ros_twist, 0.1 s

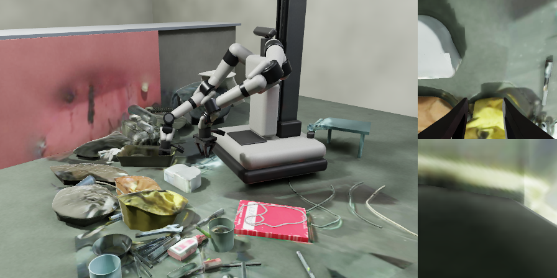R 493 -226 21, 14 -4 -99, 30 95 0, 17. L 385 203 219, -1 0 -100, -34 94 0, 35. Camera 896 1711 876, -31 -89 -34, -94 33 0

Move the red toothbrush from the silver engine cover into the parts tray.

right_twist: {linear: {x: 0.000, y: 0.000, z: 0.000}, angular: {x: 0.00, y: 0.00, z: 0.00}}
right_gripper: {position: 0.000}
left_twist: {linear: {x: 0.000, y: 0.000, z: 0.000}, angular: {x: 0.00, y: 0.00, z: 0.00}}
left_gripper: {position: 0.036}
